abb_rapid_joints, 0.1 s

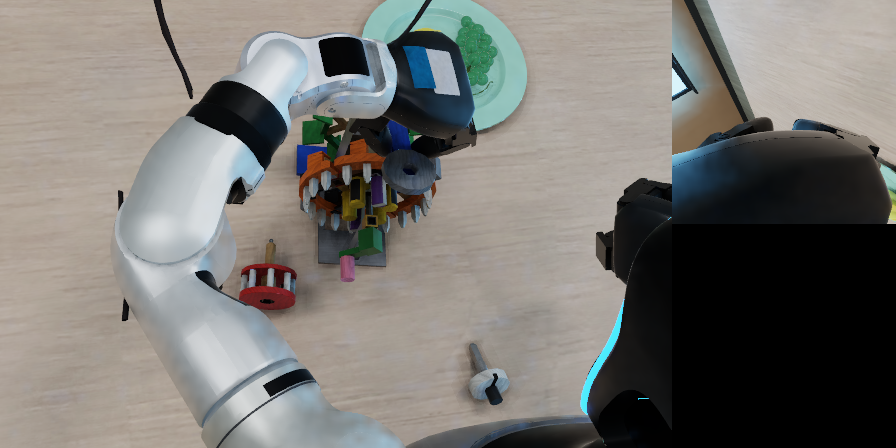R joints -79 -109 82 -33 -79 -18 -8, 259 -246 182, 47 -62 -63, 5 73 -68, 17, tips -33 73 132, -33 96 124, -59 42 53. L joints -91 47 -58 26 23 -48 -11, 321 30 218, -7 0 -100, -6 -100 1, 17, tips 24 72 117, 24 97 119, 54 44 49. Camera 6 210 728, 41 -20 -89, -6 -98 19
T_ROB_R: MoveAbsJ [-78.7,-108.8,81.9,-33.1,-79.4,-18.3,-7.8], vmax, fine, tool0;
T_ROB_R: g_MoveTo 17.1;
T_ROB_R: Set_thumb [-32.9,73.0,131.7];
T_ROB_R: Set_index [-33.2,95.7,124.4];
T_ROB_R: Set_middle [-59.2,42.2,53.2];
T_ROB_L: MoveAbsJ [-90.6,47.4,-57.9,26.4,22.9,-48.1,-11.3], vmax, fine, tool0;
T_ROB_L: g_MoveTo 16.7;
T_ROB_L: Set_thumb [23.9,71.8,117.2];
T_ROB_L: Set_index [24.3,96.5,119.4];
T_ROB_L: Set_middle [54.4,44.3,48.7];

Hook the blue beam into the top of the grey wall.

T_ROB_R: g_MoveTo 23.4;
T_ROB_R: Set_thumb [-32.8,73.6,131.6];
T_ROB_L: MoveAbsJ [-92.5,45.1,-59.3,33.5,20.9,-53.4,-12.4], vmax, fine, tool0;
T_ROB_L: g_MoveTo 0.0;
T_ROB_L: Set_thumb [24.1,71.4,117.3];
T_ROB_L: Set_index [24.4,97.0,119.5];
